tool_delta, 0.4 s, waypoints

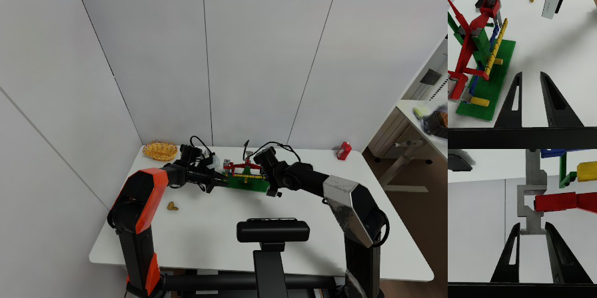R 200 614 519, 18 58 79, -97 -1 23, 26. L 5 626 443, 92 39 4, 4 0 -100, 21. Camera 773, 0 71 70, 100 1 0

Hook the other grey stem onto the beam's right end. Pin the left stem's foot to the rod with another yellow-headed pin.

R497507498497500499474 L500500500500500500499
